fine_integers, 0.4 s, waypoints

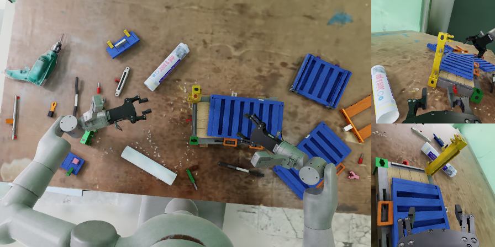R 404 -147 148, 44 81 -40, 77 -10 63, 71. L 421 200 130, 45 -89 -4, -86 -45 23, 37. Camera 265 32 1150, 12 2 -99, 16 -99 0
40411,-14727,14811,-15187,-19802,-16104,7060,42137,20001,12962,16295,-7556,13568,3666

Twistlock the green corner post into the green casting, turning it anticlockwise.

40405,-14718,14812,-15191,-19814,-16091,7060,30716,31564,11102,19483,-3197,15290,3792
